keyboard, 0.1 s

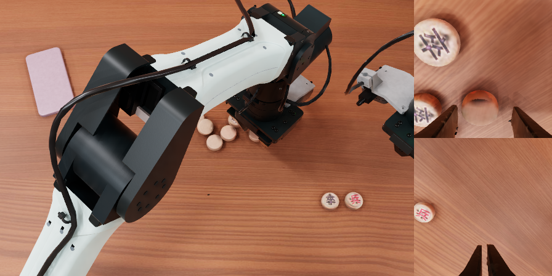R 283 622 292, 0 100 -1, 75 1 66, 6. L 81 687 350, 0 100 0, 71 0 -71, 39. Camera 707, 0 90 44, 100 0 0

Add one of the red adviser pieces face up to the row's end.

L> a1 f2 s1 x1
